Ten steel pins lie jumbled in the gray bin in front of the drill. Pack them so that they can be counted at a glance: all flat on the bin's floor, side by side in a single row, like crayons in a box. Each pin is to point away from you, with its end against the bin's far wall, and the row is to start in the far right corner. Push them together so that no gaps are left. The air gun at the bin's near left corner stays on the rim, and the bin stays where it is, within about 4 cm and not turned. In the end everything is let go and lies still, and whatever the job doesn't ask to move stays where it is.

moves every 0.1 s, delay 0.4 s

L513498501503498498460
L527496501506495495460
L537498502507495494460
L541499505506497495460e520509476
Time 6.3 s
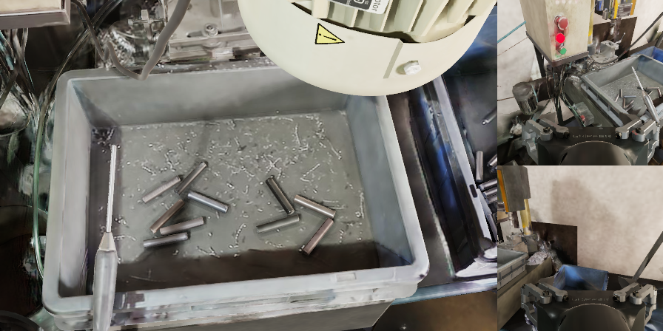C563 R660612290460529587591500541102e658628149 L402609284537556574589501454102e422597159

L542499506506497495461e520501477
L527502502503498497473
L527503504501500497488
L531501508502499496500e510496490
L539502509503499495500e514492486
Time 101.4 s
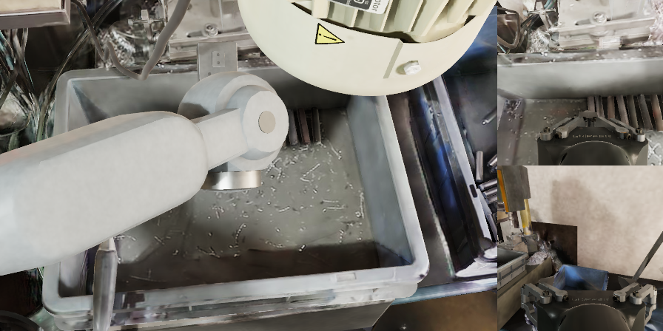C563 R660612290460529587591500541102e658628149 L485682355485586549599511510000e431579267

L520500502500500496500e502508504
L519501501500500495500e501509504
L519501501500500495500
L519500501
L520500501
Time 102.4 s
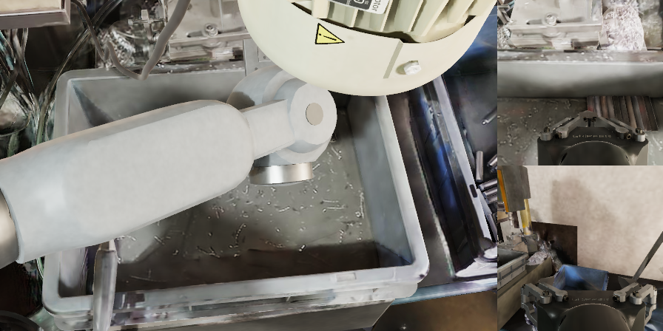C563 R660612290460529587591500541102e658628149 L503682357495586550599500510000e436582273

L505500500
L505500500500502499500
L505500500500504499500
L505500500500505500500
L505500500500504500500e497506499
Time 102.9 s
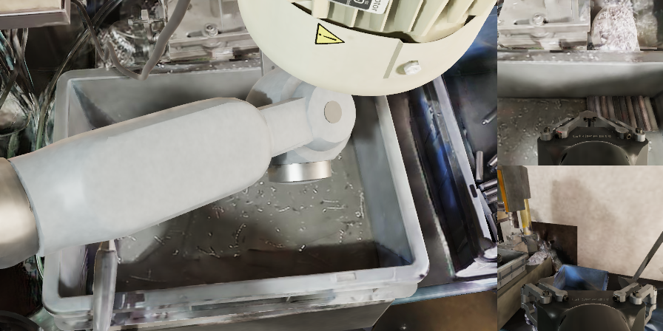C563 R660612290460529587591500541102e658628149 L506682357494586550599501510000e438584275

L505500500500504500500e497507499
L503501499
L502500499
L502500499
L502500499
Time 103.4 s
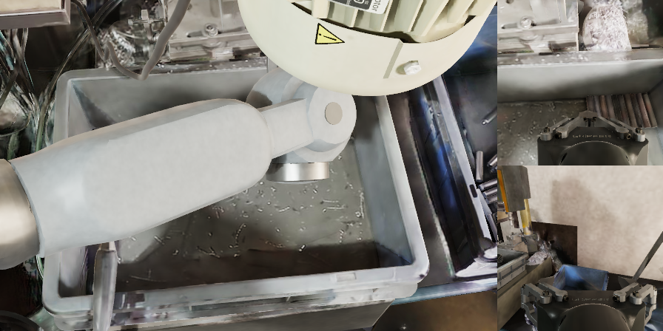C563 R660612290460529587591500541102e658628149 L509682358497586551600501504000e437584275

L502500499
L502500499
L502500499
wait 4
L498499499
L495497498
L492487496
L490477495
L491476488505500501500
L492480480508501501500
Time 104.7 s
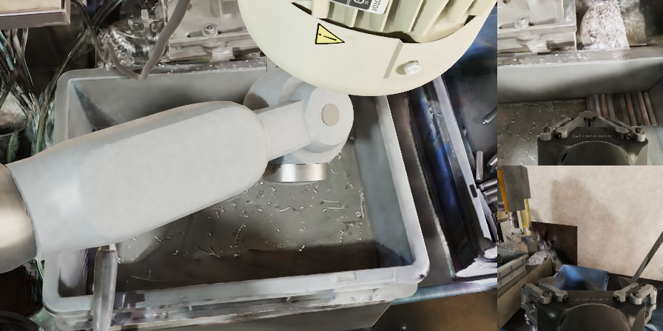C563 R660612290460529587591500541102e658628149 L509682357499586550600500502000e435585273

L493481466511504500540
L492476460515505500540e467508461
L493476453515505500540
L496476452514506500533
L495475454515505500521
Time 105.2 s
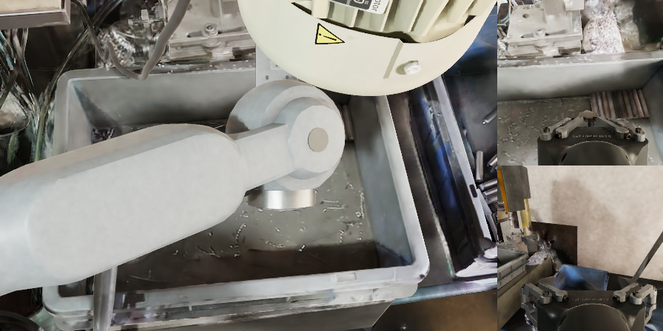C563 R660612290460529587591500541102e658628149 L506670350501580560600499499007e427584263

L494475454515505499511
L497487470508503499500
L500499488
L498501501
L496501501
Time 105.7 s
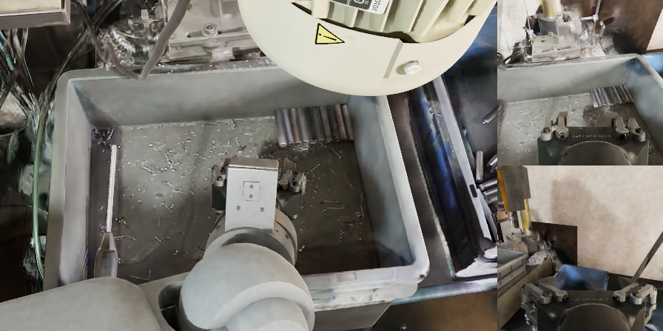C563 R660612290460529587591500541102e658628149 L503656329508559580599500490059e414588244

L495501501
L495501501
L496501501
L497500501
L498500501
hold
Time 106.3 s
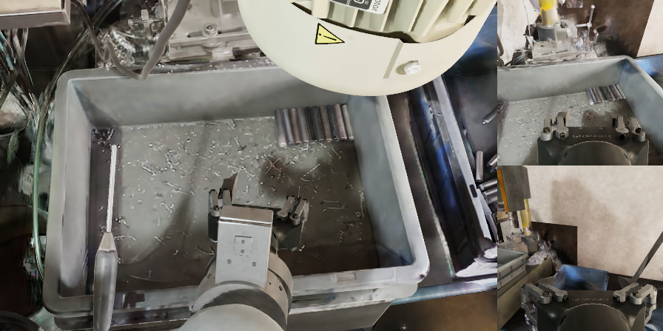C563 R660612290460529587591500541102e658628149 L504656325509558581599499489059e411591237

hold
hold
hold
hold
hold
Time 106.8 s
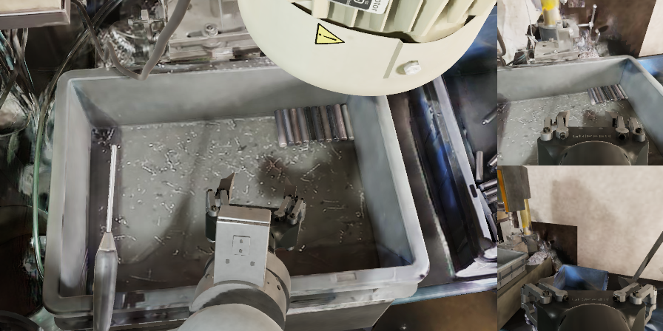C563 R660612290460529587591500541102e658628149 L503656326509558581599500489059e411591237

hold
hold
hold
hold
hold
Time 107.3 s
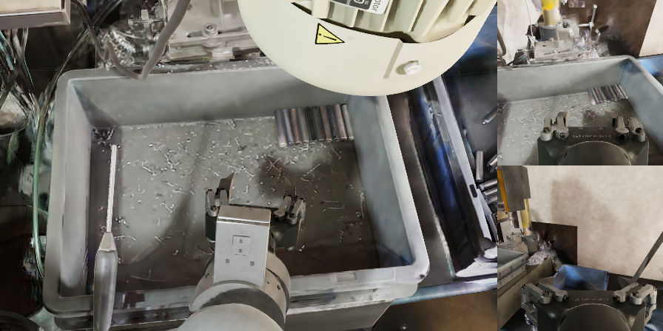C563 R660612290460529587591500541102e658628149 L503656326509558581599500489059e411591237

hold
hold
hold
hold
hold
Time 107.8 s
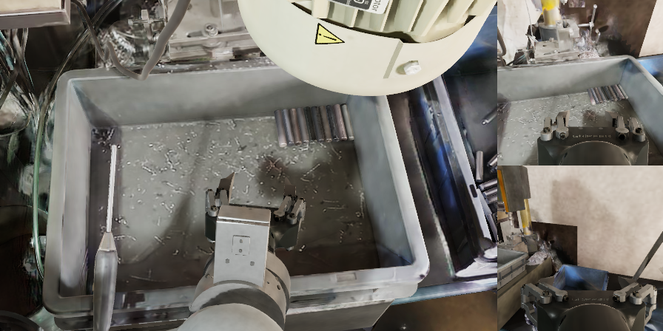C563 R660612290460529587591500541102e658628149 L503656326509558581599500489059e411591237

done
